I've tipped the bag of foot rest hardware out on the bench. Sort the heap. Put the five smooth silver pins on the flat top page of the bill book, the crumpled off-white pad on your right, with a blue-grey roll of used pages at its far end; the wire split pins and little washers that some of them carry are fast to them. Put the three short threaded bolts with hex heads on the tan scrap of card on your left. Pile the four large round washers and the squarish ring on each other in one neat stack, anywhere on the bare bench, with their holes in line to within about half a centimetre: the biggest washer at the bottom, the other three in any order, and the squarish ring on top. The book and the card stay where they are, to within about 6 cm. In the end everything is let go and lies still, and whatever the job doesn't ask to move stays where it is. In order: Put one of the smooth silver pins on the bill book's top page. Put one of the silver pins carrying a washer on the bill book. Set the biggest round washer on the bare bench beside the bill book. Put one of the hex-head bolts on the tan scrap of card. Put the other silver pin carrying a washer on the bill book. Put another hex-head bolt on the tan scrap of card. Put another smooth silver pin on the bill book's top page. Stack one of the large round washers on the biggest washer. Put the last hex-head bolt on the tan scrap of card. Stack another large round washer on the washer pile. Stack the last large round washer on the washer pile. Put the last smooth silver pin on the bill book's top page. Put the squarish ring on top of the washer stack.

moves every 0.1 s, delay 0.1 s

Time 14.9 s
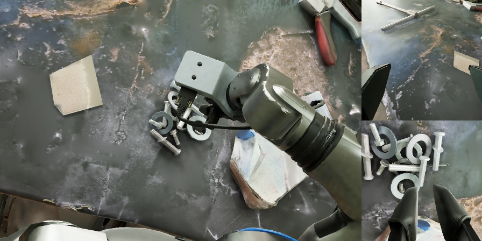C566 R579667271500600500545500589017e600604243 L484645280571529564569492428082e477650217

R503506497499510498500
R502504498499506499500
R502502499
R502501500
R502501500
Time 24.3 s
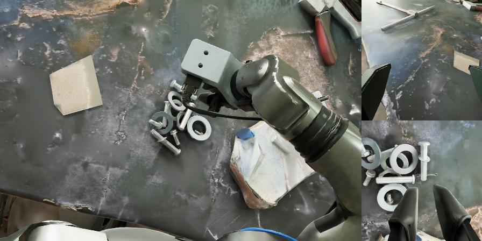C566 R579669277490599504543501590017e603607244 L484645280571529564569492428082e477650217

R494501503
R495500503
R496500502
R498499502
hold
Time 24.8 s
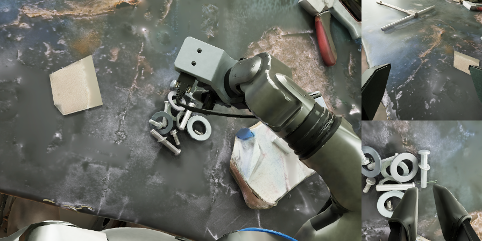C566 R577670278490599504542501591017e602607245 L484645280571529564569492428082e477650217

hold
hold
hold
R501510500500501500495
R501522500500501499495
R500525500
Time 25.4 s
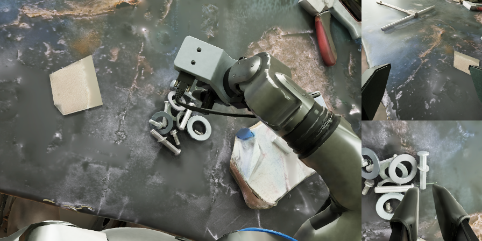C566 R577673278490599504544501590013e602609246 L484645280571529564569492428082e477650217

R498521500
R498510501
R499503500
R499498500
R499497500
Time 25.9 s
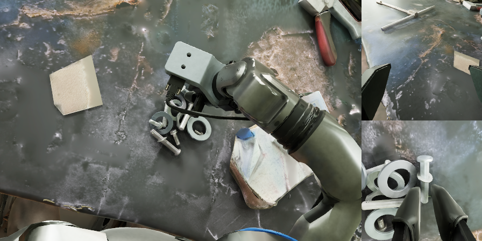C566 R577678278491599504543500590012e602613248 L484645280571529564569492428082e477650217

R499497500500500501488
R500498500501500500488
R500498501501500500493
R500498500500500500494
R500498500500500500494
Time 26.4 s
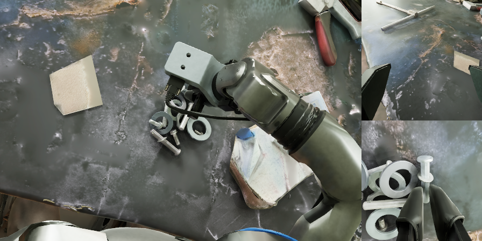C566 R577678278490599504543500590007e602612248 L484645280571529564569492428082e477650217

R501492501
R501486501
R501477500
R503472501
R504481501
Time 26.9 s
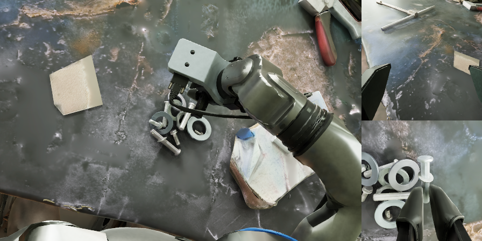C566 R576671278489599504543501590007e601609246 L484645280571529564569492428082e477650217

R504493500
R504500500
R503500501
R502501501
R503501501
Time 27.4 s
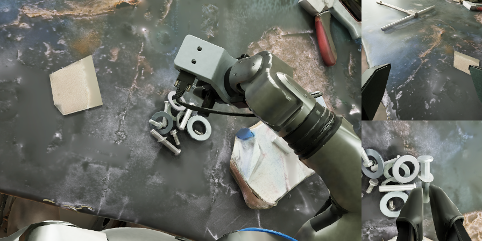C566 R576669278489599504543501590007e601607245 L484645280571529564569492428082e477650217

R502501501
hold
hold
hold
hold
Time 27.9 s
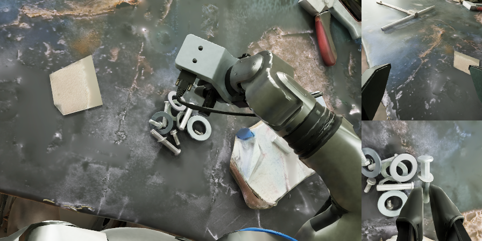C566 R577669278490599504543500590007e602606244 L484645280571529564569492428082e477650217

R511493495498500501494
R522487490497500501494
R533488486496500501494
R536495484496499500494
R534499485496499500494
R534500485496498500494
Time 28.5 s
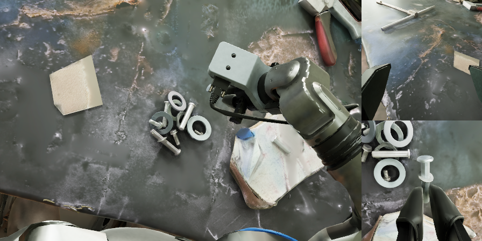C566 R590665273489599499546506589007e610604239 L484645280571529564569492428082e477650217

R535500485496498500494
R535500485496498500494
R535500485496498500494
R536500485495498500494
R534500486496499500494
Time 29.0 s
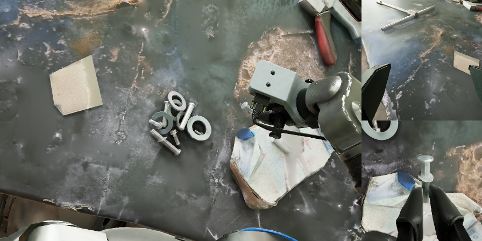C566 R606665267488599493545512588007e618605231 L484645280571529564569492428082e477650217

R535501486496499500494
R534501486496499500494
R532501487497499500494
R522501491497498500494
R515506493
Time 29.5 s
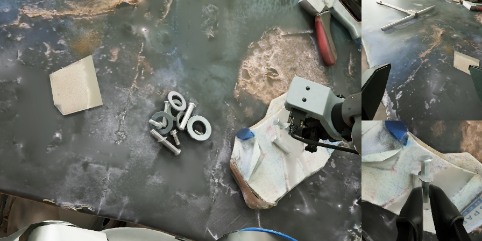C566 R620665261488599488546516587007e624607226 L484645280571529564569492428082e477650217

R511511495498499501494
R509512496
R508510498499499501494
R506508499
R505507499499499500494
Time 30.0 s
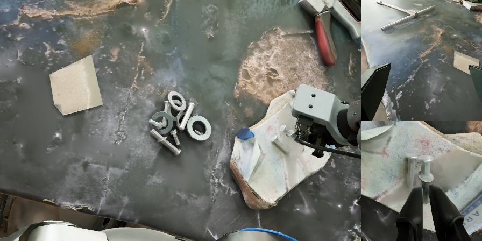C566 R625669260487598485545519587007e625609225 L484645280571529564569492428082e477650217

R504506499
R504505499
R503505499
R503505499499500501494
R502504499
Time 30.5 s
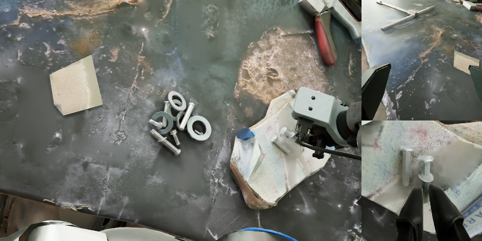C566 R627671259488598485545519587007e626610225 L484645280571529564569492428082e477650217

R500502499
hold
hold
hold
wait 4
R500500501500500500514
